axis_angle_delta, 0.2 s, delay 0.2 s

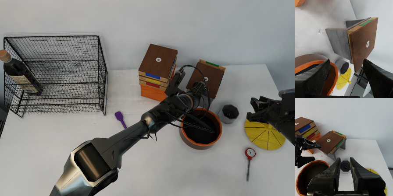R 312 -340 247, 84 8 -53, 10 -100 1, 21. L 393 -189 138, 50 -53 -68, 47 -49 73, 70. Camera 25 15 792, 50 -3 -87, -5 -100 0

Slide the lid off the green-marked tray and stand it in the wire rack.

right position: 0.0 0.0 0.0; rotation: 0.90 -0.42 -0.11 0.1; gripper: 2.1
left position: 0.5 3.1 0.8; rotation: -0.78 -0.62 -0.07 19.4; gripper: 5.3
